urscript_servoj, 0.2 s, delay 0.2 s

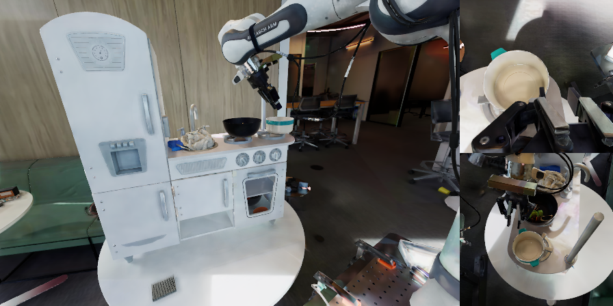R joints 8 19 4 -76 -34 77 -62, 594 -35 150, -19 -57 -80, -95 33 0, 36. Camera 3 511 220, 83 -45 -32, -48 -87 -4
servoj([0.1396, 0.3290, 0.0722, -1.3350, -0.5877, 1.3460, -1.0815])
rq_move(153)

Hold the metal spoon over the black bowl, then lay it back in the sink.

servoj([0.1395, 0.3842, 0.1211, -1.1487, -0.4072, 1.3046, -1.1383])
rq_move(152)
